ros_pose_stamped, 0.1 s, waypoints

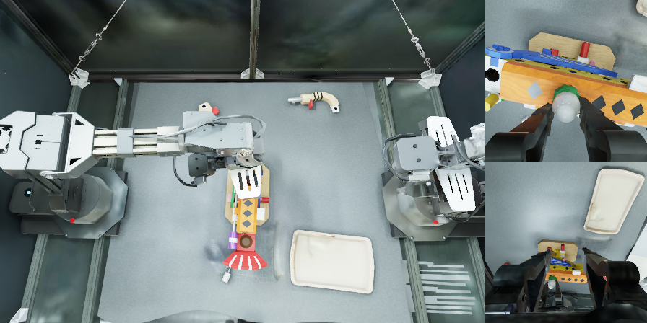R -5 -262 316, 1 30 -95, -100 -4 -3, 36. L 38 20 178, 0 0 -100, -99 -16 0, 23. Camera -146 29 828, 32 1 -95, 1 -100 0
right_pose: {position: {x: -0.0049, y: -0.2620, z: 0.3165}, orientation: {x: -0.714, y: 0.683, z: 0.102, w: 0.115}}
right_gripper: {position: 0.0355}
left_pose: {position: {x: 0.0376, y: 0.0203, z: 0.1785}, orientation: {x: -0.762, y: 0.648, z: 0.002, w: 0.001}}
left_gripper: {position: 0.0228}

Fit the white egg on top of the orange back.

right_pose: {position: {x: -0.0050, y: -0.2628, z: 0.3169}, orientation: {x: -0.714, y: 0.684, z: 0.097, w: 0.113}}
right_gripper: {position: 0.0359}
left_pose: {position: {x: 0.0386, y: 0.0187, z: 0.1795}, orientation: {x: -0.762, y: 0.648, z: 0.002, w: 0.001}}
left_gripper: {position: 0.0205}
